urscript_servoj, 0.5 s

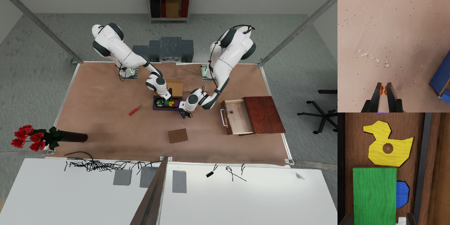R joints 28 33 24 -111 -24 142 -26, 397 -44 66, 3 1 -100, 100 3 3, 62. L joints -7 34 -26 -105 22 132 17, 550 197 94, 0 0 -100, -87 -49 0, 29. Camera 854 35 1063, -31 -2 -95, -2 100 -1
servoj([0.4822, 0.5827, 0.4184, -1.9358, -0.4121, 2.4715, -0.4469]) # right
rq_move(77) # right
servoj([-0.1145, 0.5957, -0.4566, -1.8326, 0.3796, 2.3093, 0.2900]) # left
rq_move(171) # left

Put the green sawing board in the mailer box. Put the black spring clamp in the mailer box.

servoj([0.4334, 0.4881, 0.4817, -1.9431, -0.3252, 2.3621, -0.5127]) # right
rq_move(79) # right
rq_move(255) # left
